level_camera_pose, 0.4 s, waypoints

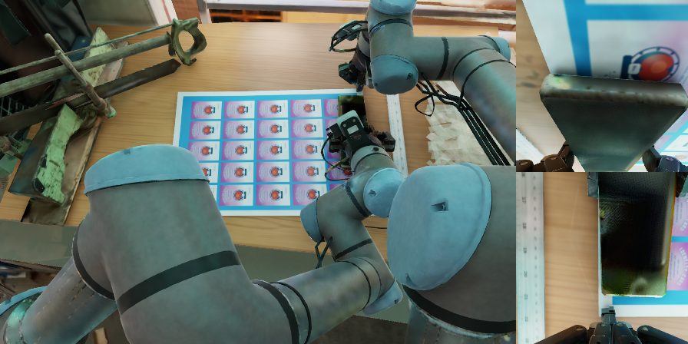R 214 787 556, 0 99 11, -100 0 2, 0. L 188 785 426, 2 64 77, -100 0 2, 72. Camera 802, -5 92 38, 100 6 0
R554697389500599511400500502000 L547696357502564577400500502072

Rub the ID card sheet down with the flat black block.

R554697388500599511400500502000 L547698359501564576400500502031
